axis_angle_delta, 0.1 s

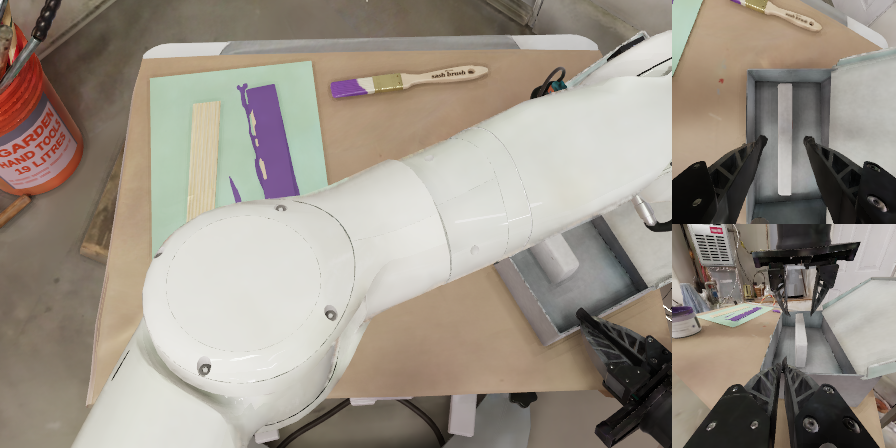R 320 -213 66, 82 46 -34, 49 -87 0, 0. L 450 -186 94, 22 0 -98, 37 -92 9, 50. Camera 173 55 719, 39 -3 -92, -7 -100 0

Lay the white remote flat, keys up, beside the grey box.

right position: 0.0 -0.2 -0.8; rotation: -0.36 0.79 -0.49 0.5
left position: 0.1 -0.1 -0.8; rotation: 0.91 -0.25 -0.32 0.2; gripper: 5.0
